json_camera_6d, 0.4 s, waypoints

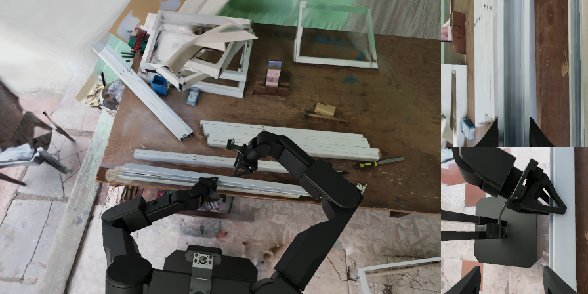R 61 89 1037, -56 62 55, 10 -61 78, 49. L -22 150 1202, 50 -36 78, -9 88 46, 19. Camera 1297, 2 -44 -90
{"right": {"position": [0.061, 0.089, 1.037], "rotation": [-0.825, -0.490, -0.282, 0.098, -0.615, 0.783], "gripper": 0.049}, "left": {"position": [-0.022, 0.150, 1.202], "rotation": [0.859, 0.302, -0.413, -0.087, 0.882, 0.464], "gripper": 0.019}}

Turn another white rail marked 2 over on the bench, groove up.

{"right": {"position": [0.061, 0.088, 1.036], "rotation": [-0.825, -0.492, -0.278, 0.103, -0.615, 0.782], "gripper": 0.049}, "left": {"position": [-0.028, 0.128, 1.244], "rotation": [0.888, 0.088, -0.452, -0.096, 0.995, 0.004], "gripper": 0.000}}
